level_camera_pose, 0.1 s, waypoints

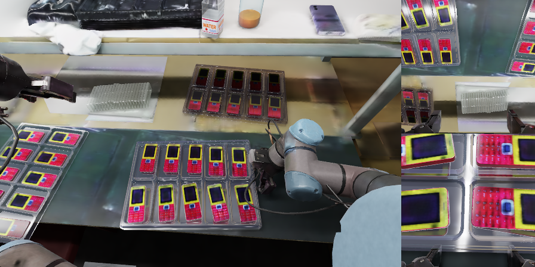R 171 746 304, -26 97 0, 1 0 100, 88. L -343 339 338, 3 88 48, -100 0 6, 88. Camera 754, -3 83 56, 100 4 0
R543687326474597500501500600088 L414585335503588548400500506088

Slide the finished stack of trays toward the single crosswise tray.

R534687325474597501507500600088
